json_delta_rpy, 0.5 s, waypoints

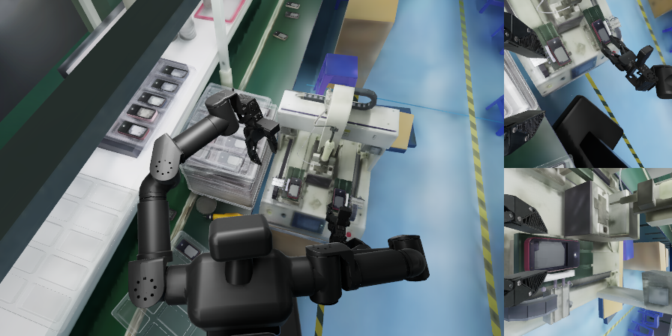R 371 -455 92, 82 -28 -49, -32 -95 0, 53. L 457 -109 424, -34 -30 -89, -65 76 -1, 75. Camera -118 -38 1350, 50 -1 -87, -5 -100 -1

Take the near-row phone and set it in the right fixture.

{"right": {"position": {"x": -0.5, "y": -0.5, "z": -1.6}, "rotation": {"roll": -0.1, "pitch": 0.7, "yaw": 0.0}, "grip": 0.65}, "left": {"position": {"x": 0.1, "y": 0.0, "z": 0.1}, "grip": 0.71}}
